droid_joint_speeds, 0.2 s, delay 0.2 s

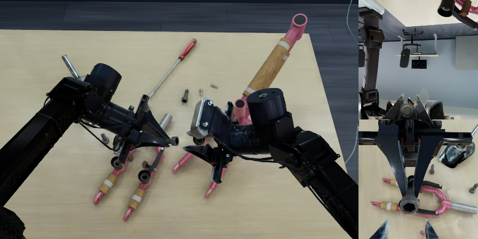R joints 29 75 74 -37 -38 -28, 270 -33 273, 22 84 -50, 97 -26 -1, 35. L joints -23 101 94 -67 61 -107, 284 23 243, -23 -86 -45, 97 -25 -2, 12. Camera -11 -6 849, 50 0 -86, 0 -100 0

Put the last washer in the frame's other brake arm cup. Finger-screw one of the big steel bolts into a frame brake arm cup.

[0.07, 0.03, -0.16, 0.36, 0.00, -0.35, 0.60, 0.00, -0.01, -0.01, 0.01, 0.00, -0.01, 1.00]
